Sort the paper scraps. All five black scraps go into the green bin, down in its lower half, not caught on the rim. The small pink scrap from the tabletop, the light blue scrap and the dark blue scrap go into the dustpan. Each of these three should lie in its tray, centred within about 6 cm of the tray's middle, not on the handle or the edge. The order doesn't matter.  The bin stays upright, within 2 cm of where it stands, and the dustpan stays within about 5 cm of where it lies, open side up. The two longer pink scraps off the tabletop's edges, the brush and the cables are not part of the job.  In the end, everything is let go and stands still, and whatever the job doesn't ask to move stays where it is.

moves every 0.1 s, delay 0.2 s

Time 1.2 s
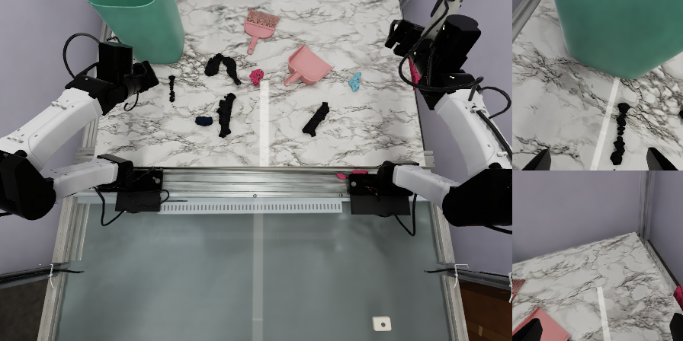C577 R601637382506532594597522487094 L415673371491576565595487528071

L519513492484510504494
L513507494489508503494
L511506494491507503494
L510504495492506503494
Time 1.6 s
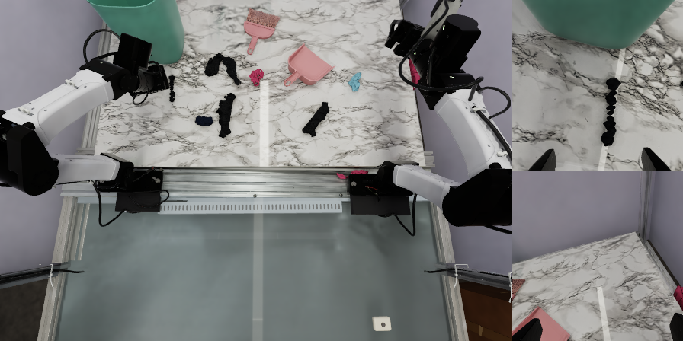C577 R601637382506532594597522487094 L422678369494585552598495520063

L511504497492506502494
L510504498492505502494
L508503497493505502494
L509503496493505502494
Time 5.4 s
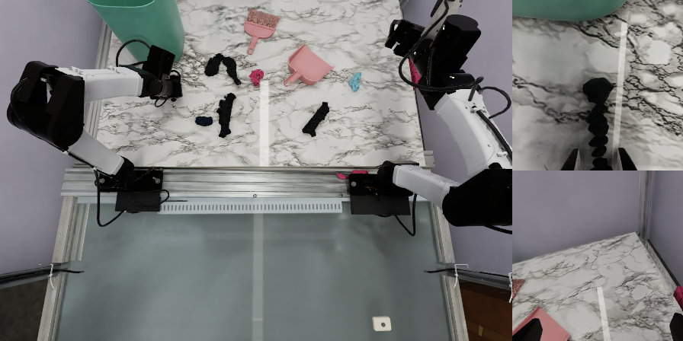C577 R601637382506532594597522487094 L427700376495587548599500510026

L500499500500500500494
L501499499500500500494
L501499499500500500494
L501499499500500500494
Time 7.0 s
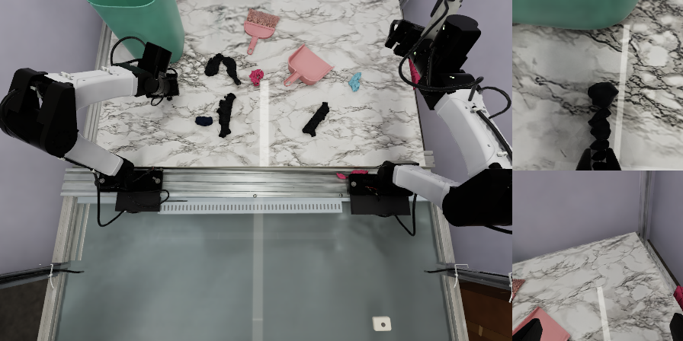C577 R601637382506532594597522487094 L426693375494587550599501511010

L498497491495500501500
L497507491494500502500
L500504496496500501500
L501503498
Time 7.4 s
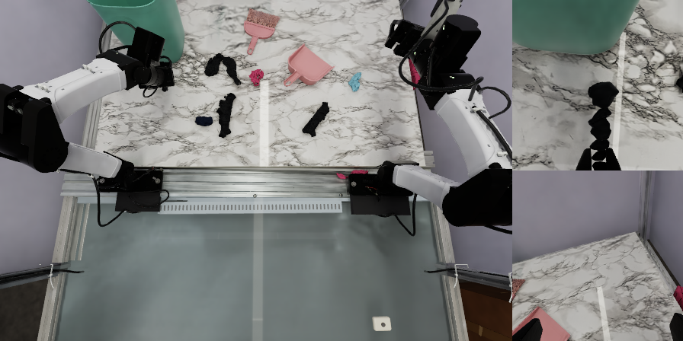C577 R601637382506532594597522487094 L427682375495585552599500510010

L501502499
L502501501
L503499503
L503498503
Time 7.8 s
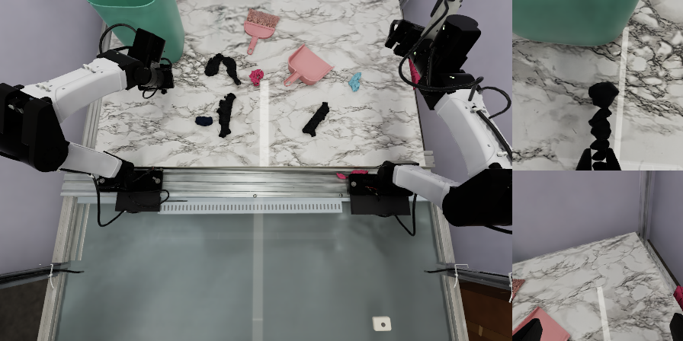C577 R601637382506532594597522487094 L426683373493587549599502510010

L503497503
L501499501
L501499501
hold
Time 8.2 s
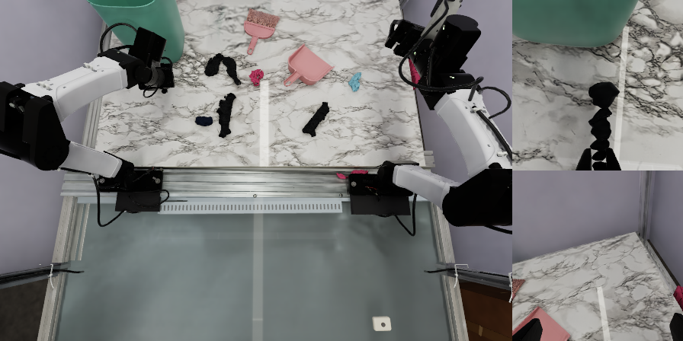C577 R601637382506532594597522487094 L426683374494587549599501510010

hold
L500485498500501499500
L499471496500502498500
L497450494499503498500
L495434490500505497500
L492427488499506498500
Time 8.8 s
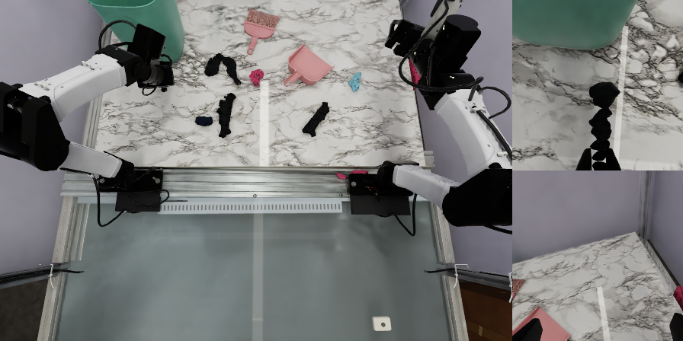C577 R601637382506532594597522487094 L427679374495587549600501510010

L487429486497507499500
L485435486494507501500
L486439488493507502500
L486442494494508502500
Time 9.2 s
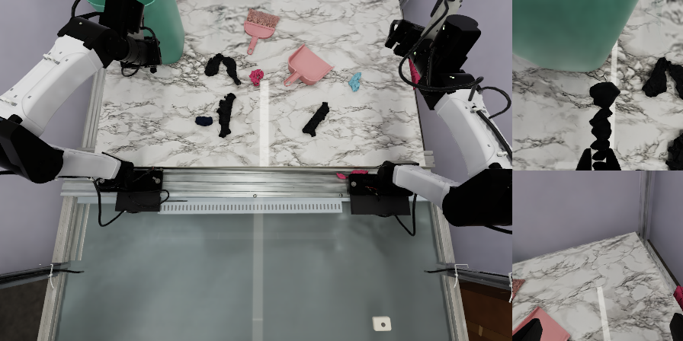C577 R601637382506532594597522487094 L427651376501584554600495506009

L487447501493508503500
L485458517494507503500
L485465529495507503500
L486482535496507503500
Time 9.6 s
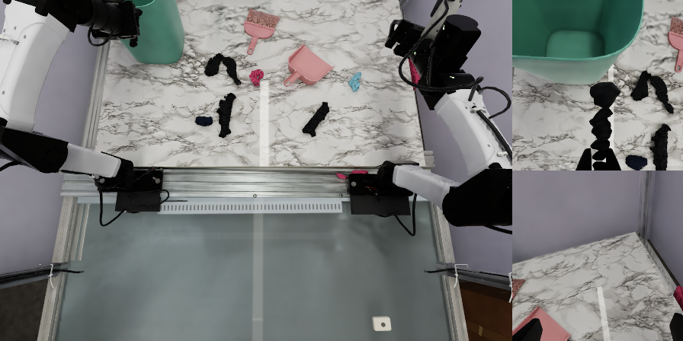C577 R601637382506532594597522487094 L424628380503583556600495502009

L487493536497506503500
L489499535497506502500
L493500522498505501500
L492501525500505501500
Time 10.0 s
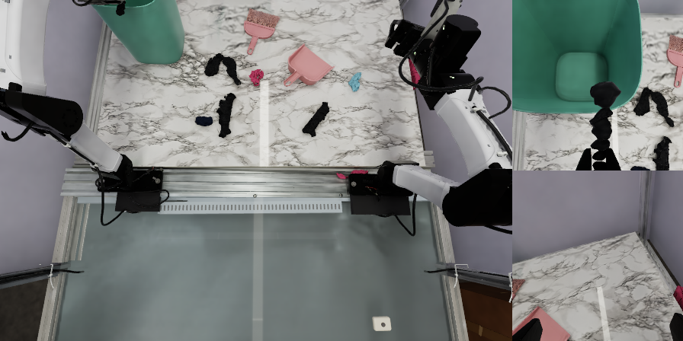C577 R601637382506532594597522487094 L420622393503583556600497499009

L491506527500504501500
L489504538502504500500
L491506531501503500500
L491515529
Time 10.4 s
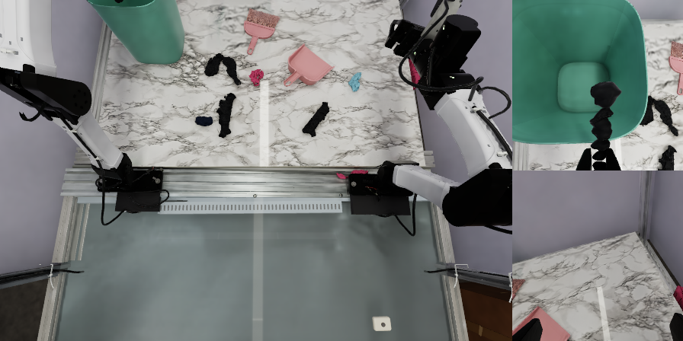C577 R601637382506532594597522487094 L419621403504582557600497497009

L491519527498503500500
L490519533
L489530531496501500500
L489540523492501501500
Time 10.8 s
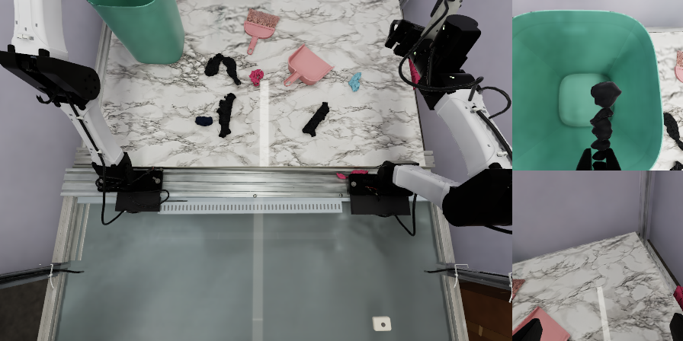C577 R601637382506532594597522487094 L417626413504582557600497497009

L491545516490501500500
L492544510489501500500
L492545506488500500500
L492547503486500500500
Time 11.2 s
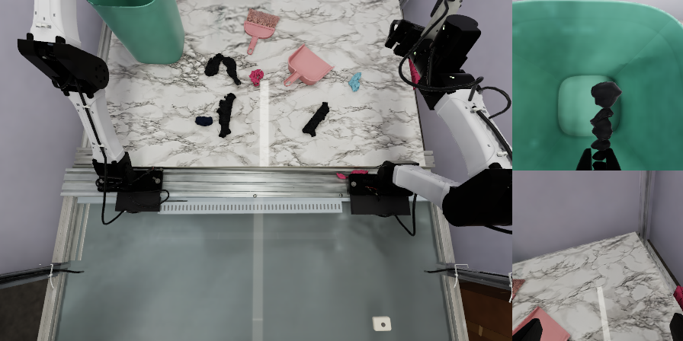C577 R601637382506532594597522487094 L415637419503586550600498498009

L492552499484501500500
L492553495483500500500
L492546493484500500500
L491546490484501500500
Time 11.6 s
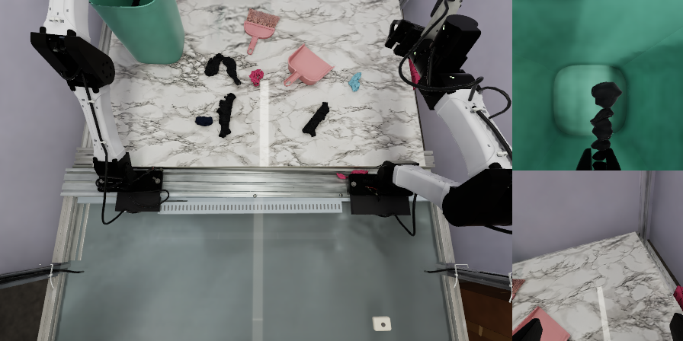C577 R601637382506532594597522487094 L414653421501593538600499499009

L491550489483502500500
L490548489485502500500
L490550488485504500500
L490551488486505500500
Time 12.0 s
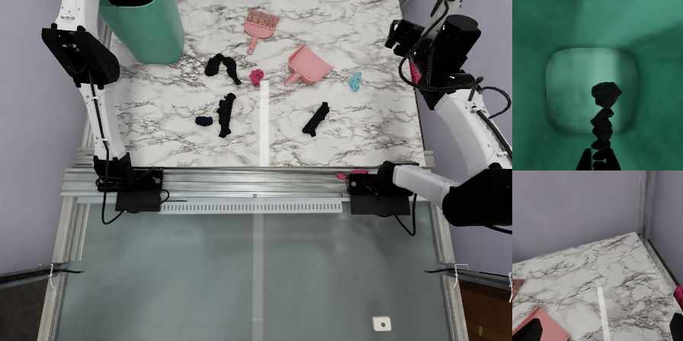C577 R601637382506532594597522487094 L413664420500596527600500499009

L490547493489505499500
L492536496492504499500
L492531497494504499500
L492526497496504499500
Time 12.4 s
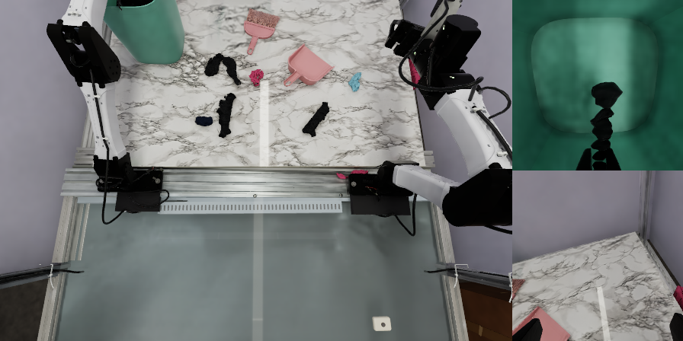C577 R601637382506532594597522487094 L411678416499599513600501496009

L492526495496505499500
L492523496496504499500
L492517498498504498500
L493514499498503498500
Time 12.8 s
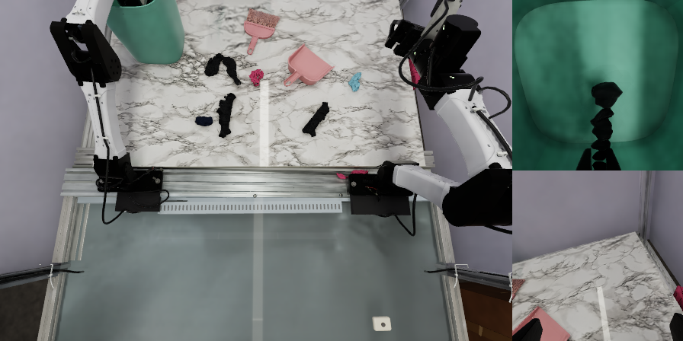C577 R601637382506532594597522487094 L410685415499600509600502493009

L493517496497503498500
L494517495496503498500
L494519494496503498500
L495517494496503498500
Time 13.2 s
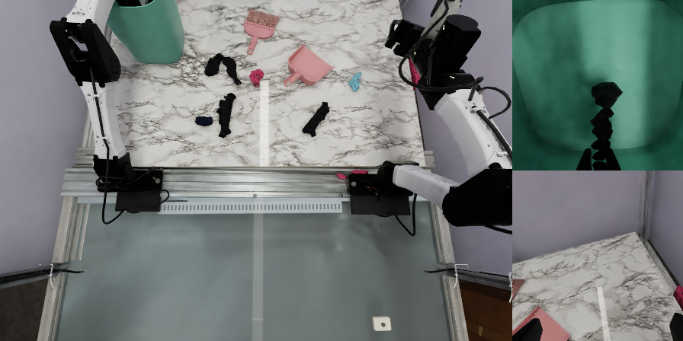C577 R601637382506532594597522487094 L410687416499599510600502492009

L495515494496502498522
L495512495497502498522
L495510495497501498516
L495510495497501498500
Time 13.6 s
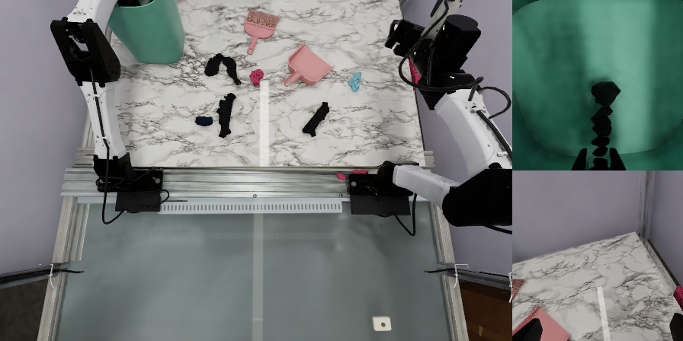C577 R601637382506532594597522487094 L409689416499600509599502490022

L495509494496501498500
L495509494496501498500
L496509494497501499500
L497507494497501499500
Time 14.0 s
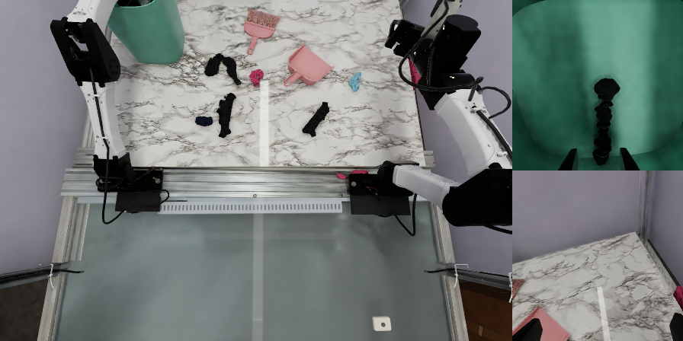C577 R601637382506532594597522487094 L409690416500600509599501489030

L500503496
L502497501
L501496502
L501496502
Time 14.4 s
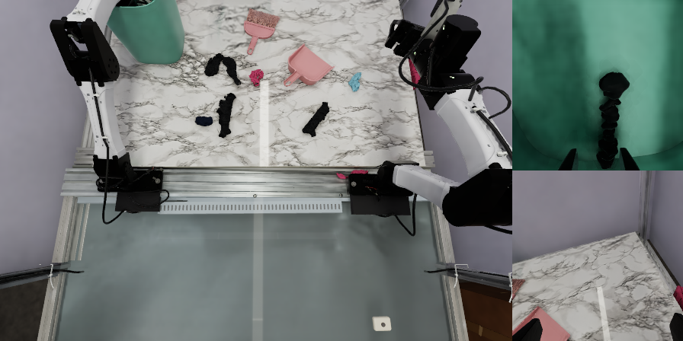C577 R601637382506532594597522487094 L408692414501600506599500489030

L500496503
L501496503
L501497503
hold
hold
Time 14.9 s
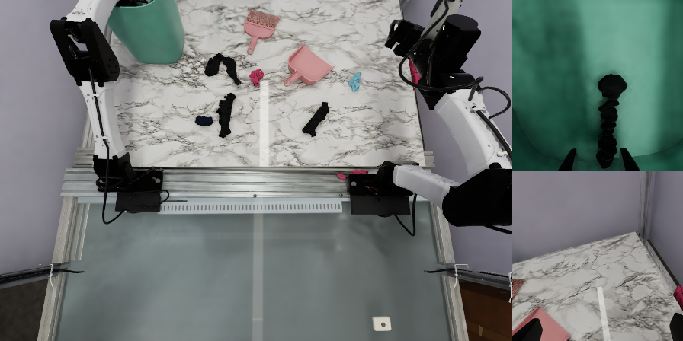C577 R601637382506532594597522487094 L408691415501600507599500489030

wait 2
L504486501502497500500
L507472502503494500500
L511451504507492499500
L513437505510489498500
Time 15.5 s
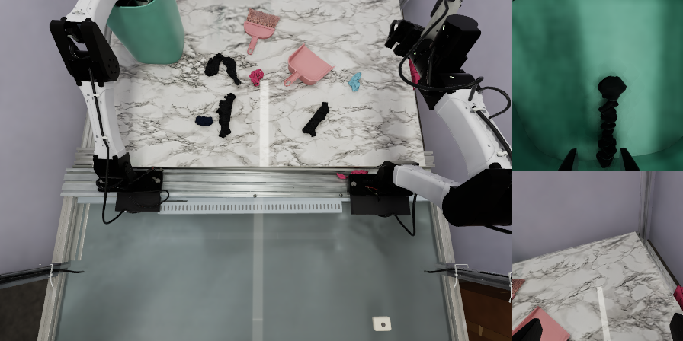C577 R601637382506532594597522487094 L408689416501600509599500490030

L514430504513490497500
L515423504516491496500
L514416502520493496500
L513408501523495496500
